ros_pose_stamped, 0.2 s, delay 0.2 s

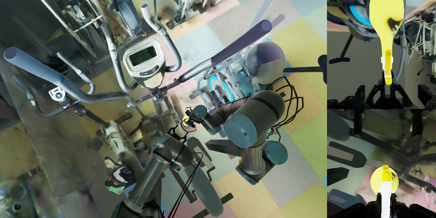R 381 -195 844, 0 0 -100, 95 32 0, 16. L 348 -96 843, 32 -95 -1, 95 32 0, 88. Camera 357 71 2074, 16 -10 -98, -52 -85 0
right_pose: {position: {x: 0.3809, y: -0.1948, z: 0.8440}, orientation: {x: -0.583, y: -0.812, z: -0.001, w: 0.001}}
right_gripper: {position: 0.0161}
left_pose: {position: {x: 0.3483, y: -0.0957, z: 0.8431}, orientation: {x: 0.413, y: 0.577, z: -0.410, w: 0.573}}
left_gripper: {position: 0.0875}

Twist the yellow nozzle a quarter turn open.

right_pose: {position: {x: 0.3808, y: -0.1948, z: 0.8439}, orientation: {x: -0.584, y: -0.812, z: -0.001, w: 0.001}}
right_gripper: {position: 0.0001}
left_pose: {position: {x: 0.3572, y: -0.1233, z: 0.8453}, orientation: {x: 0.415, y: 0.575, z: -0.412, w: 0.571}}
left_gripper: {position: 0.0472}
